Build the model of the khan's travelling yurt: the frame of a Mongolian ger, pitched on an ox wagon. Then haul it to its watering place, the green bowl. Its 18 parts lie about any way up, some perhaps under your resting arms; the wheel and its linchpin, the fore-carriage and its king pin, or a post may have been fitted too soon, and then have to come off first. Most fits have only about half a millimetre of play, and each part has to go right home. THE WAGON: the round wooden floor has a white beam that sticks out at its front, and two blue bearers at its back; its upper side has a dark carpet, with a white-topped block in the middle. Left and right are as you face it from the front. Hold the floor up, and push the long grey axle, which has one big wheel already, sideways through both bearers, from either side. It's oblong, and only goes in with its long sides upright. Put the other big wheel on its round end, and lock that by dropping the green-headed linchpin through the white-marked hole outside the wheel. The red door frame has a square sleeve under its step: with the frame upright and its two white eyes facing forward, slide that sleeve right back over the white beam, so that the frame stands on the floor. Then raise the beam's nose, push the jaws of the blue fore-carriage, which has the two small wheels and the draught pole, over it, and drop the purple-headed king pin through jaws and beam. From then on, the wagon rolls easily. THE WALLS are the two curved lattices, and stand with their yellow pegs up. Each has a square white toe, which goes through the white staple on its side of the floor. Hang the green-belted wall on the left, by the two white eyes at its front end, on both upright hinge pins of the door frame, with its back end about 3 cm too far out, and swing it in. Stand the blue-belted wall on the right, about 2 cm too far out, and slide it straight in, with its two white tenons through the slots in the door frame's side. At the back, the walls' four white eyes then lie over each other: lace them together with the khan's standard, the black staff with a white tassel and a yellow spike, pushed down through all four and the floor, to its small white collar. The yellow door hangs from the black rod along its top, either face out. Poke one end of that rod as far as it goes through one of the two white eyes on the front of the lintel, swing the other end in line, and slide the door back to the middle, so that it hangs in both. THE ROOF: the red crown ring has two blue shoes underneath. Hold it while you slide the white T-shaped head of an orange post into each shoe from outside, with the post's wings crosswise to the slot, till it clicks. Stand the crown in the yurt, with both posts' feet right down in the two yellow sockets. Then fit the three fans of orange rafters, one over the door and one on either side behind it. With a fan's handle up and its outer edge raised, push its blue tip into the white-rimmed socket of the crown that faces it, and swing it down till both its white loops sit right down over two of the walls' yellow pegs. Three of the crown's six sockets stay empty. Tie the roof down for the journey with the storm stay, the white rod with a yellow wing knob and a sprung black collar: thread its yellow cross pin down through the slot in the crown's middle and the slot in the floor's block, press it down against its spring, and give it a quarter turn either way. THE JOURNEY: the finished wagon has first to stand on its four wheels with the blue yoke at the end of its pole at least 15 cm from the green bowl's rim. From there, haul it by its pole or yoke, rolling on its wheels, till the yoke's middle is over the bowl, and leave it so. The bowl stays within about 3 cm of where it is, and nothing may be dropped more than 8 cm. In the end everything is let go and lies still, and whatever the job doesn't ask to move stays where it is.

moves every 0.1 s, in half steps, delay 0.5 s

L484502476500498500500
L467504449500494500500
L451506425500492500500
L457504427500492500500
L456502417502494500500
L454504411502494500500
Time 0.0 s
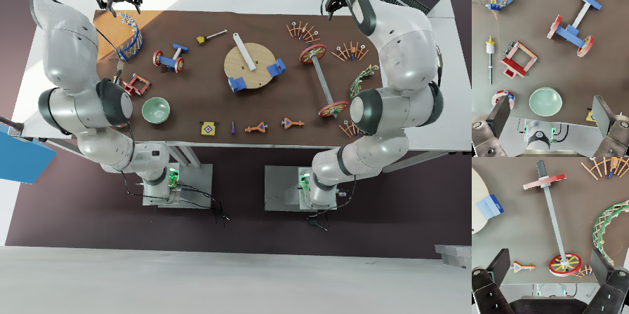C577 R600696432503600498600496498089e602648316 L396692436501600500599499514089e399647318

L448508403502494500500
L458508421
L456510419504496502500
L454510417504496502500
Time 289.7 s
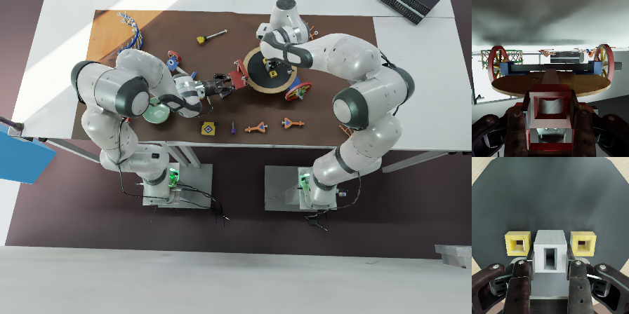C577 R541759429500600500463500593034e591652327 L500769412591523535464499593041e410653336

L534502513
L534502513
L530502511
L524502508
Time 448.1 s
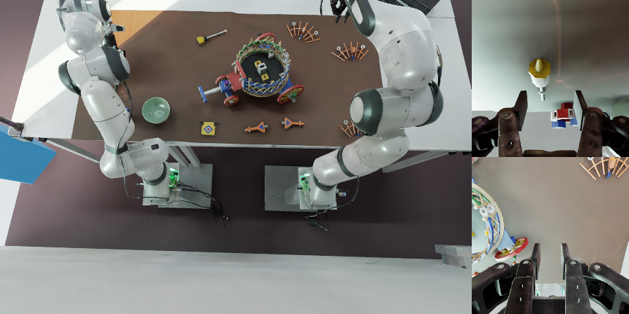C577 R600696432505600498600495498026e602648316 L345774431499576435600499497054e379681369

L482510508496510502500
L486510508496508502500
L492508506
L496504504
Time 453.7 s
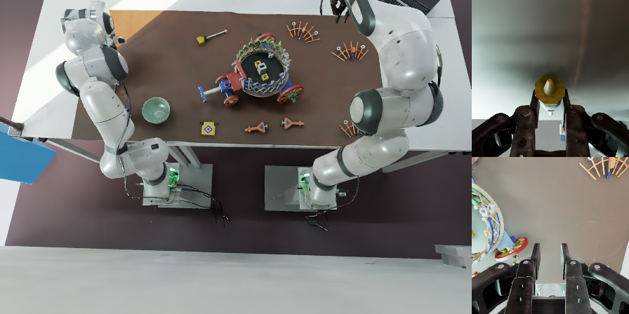C577 R600696432505600498600495498026e602648316 L342784424496575434600499493026e378679368

L561406527512502498490
L589390530518502496490
L604396524520502496490
L606412514518502496490
L600430500516502496490
L572454485510502498490
L570462483512502498490
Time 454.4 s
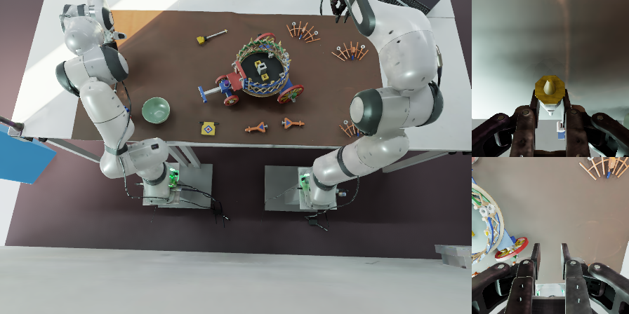C577 R600696432505600498600495498026e602648316 L347777430496579439600499492026e380677366

L574462485514502496490
L584456490518502496490
L570460483514502498490
L572456481514502498490
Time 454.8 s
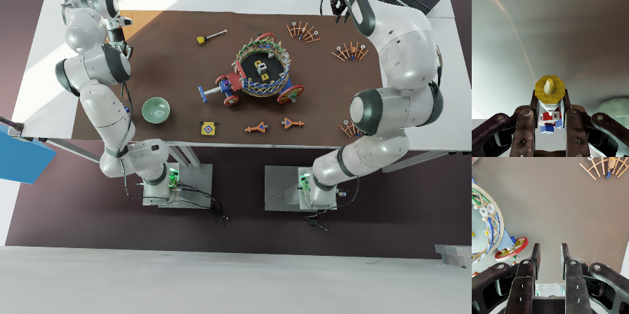C577 R600696432505600498600495498026e602648316 L362766436497585447600498490026e385670362

L576454480516502498490
L584452482518502496490
L568460477514502498490
L571458473514502498490
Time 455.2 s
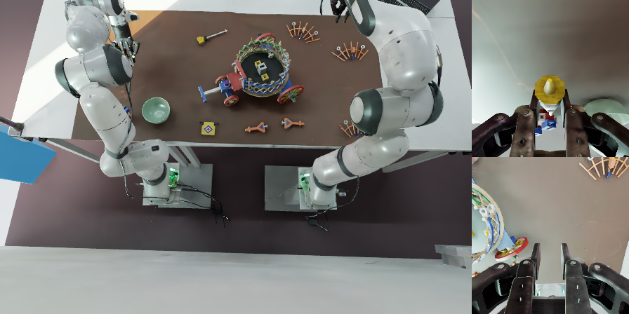C577 R600696432505600498600495498026e602648316 L371762439498588452599497490026e388667358

L575458473516502498490
L585456476518502498490
L569462473514502500490
L571460471514502500490
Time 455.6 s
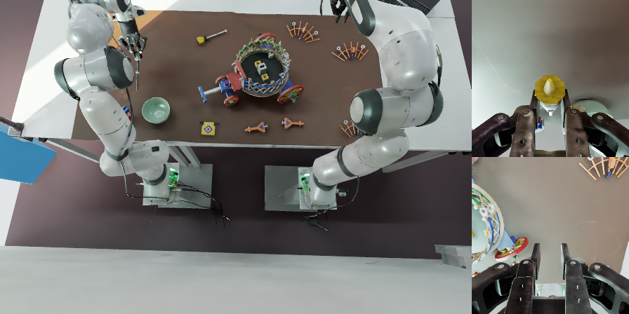C577 R600696432505600498600495498026e602648316 L382756441499591459599496488026e392662354

L573458471514502498490
L581456474516502496490
L565464471514502498490
L565462471514502498490
